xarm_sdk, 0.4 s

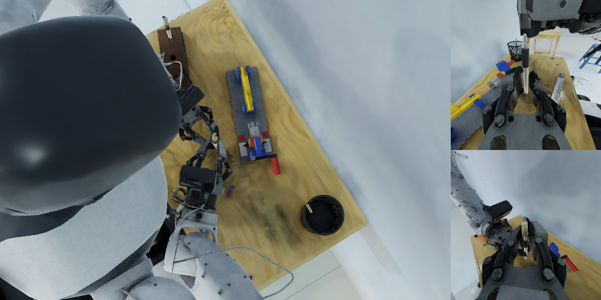R 242 -7 211, 66 75 5, 75 -66 -1, 14. L 245 3 115, 26 -97 -1, -97 -26 0, 10. Camera 155 -197 1359, 8 14 -99, 86 -51 0
right.set_servo_cartesian([242.4, -7.0, 211.0, -15.6, -87.2, -115.9])
right.set_gripper_position(100)
left.set_servo_cartesian([245.4, 2.7, 115.2, -149.9, -89.5, -105.3])
left.set_gripper_position(74)

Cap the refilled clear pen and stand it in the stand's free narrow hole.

right.set_servo_cartesian([242.5, -5.5, 188.6, -16.9, -87.2, -114.6])
right.set_gripper_position(0)
left.set_servo_cartesian([245.4, 2.6, 115.3, -151.8, -89.5, -103.4])
left.set_gripper_position(0)
